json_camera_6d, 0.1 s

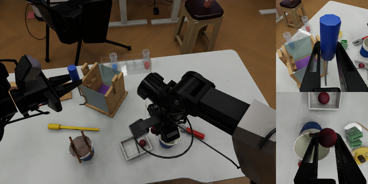R 58 120 591, -20 50 84, -44 -81 38, 22. L -166 -34 491, 77 -40 49, 62 66 -43, 20. Camera 688, 0 -55 -84
{"right": {"position": [0.058, 0.120, 0.591], "rotation": [-0.878, 0.290, -0.380, -0.435, -0.815, 0.384], "gripper": 0.022}, "left": {"position": [-0.166, -0.034, 0.491], "rotation": [0.154, -0.634, -0.758, 0.617, 0.661, -0.427], "gripper": 0.020}}

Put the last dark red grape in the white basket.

{"right": {"position": [0.038, 0.134, 0.600], "rotation": [-0.875, 0.284, -0.393, -0.441, -0.801, 0.404], "gripper": 0.018}, "left": {"position": [-0.166, -0.034, 0.491], "rotation": [0.153, -0.634, -0.758, 0.619, 0.659, -0.427], "gripper": 0.000}}
